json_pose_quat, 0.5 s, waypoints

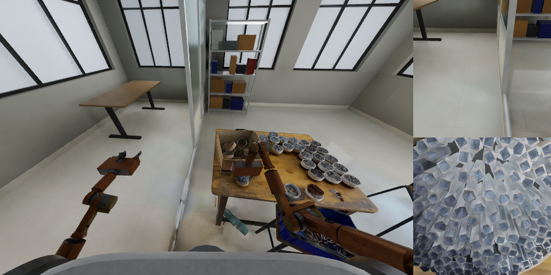R 520 -235 42, -1 0 -100, 3 -100 0, 81. L 590 446 205, 99 -2 -16, -2 -100 -1, 84. Base. Camera 116 0 719, 77 0 -64, 0 -100 0
{"right": {"position": [0.520, -0.235, 0.042], "rotation": [0.001, 1.000, 0.017, -0.003], "gripper": 0.081}, "left": {"position": [0.590, 0.446, 0.205], "rotation": [0.003, 0.762, -0.011, 0.648], "gripper": 0.084}, "base": [0.000, 0.000, 0.000]}

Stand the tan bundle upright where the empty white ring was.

{"right": {"position": [0.519, -0.234, 0.066], "rotation": [0.003, 1.000, 0.019, -0.005], "gripper": 0.084}, "left": {"rotation": [0.004, 0.762, -0.010, 0.648]}}
